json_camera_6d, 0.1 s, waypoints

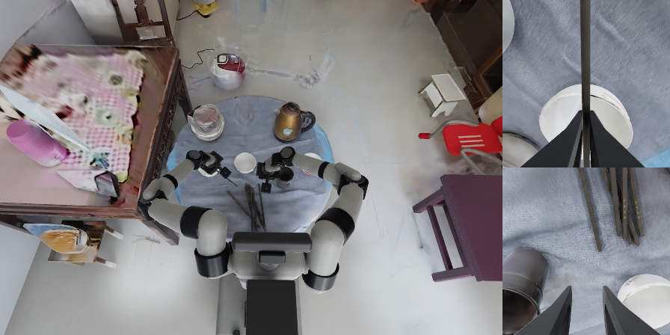R 69 51 1273, -8 44 89, -99 -15 -1, 26. L -181 7 1329, 7 35 93, -62 75 -23, 6. Camera 1279, 0 -48 -88
{"right": {"position": [0.069, 0.051, 1.273], "rotation": [-0.131, 0.884, -0.449, -0.988, -0.151, -0.010], "gripper": 0.026}, "left": {"position": [-0.181, 0.007, 1.329], "rotation": [0.778, 0.566, -0.271, -0.624, 0.745, -0.234], "gripper": 0.006}}

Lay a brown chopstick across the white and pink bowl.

{"right": {"position": [0.054, 0.060, 1.279], "rotation": [-0.126, 0.883, -0.452, -0.990, -0.142, -0.001], "gripper": 0.027}, "left": {"position": [-0.189, -0.005, 1.332], "rotation": [0.807, 0.529, -0.263, -0.585, 0.775, -0.236], "gripper": 0.000}}
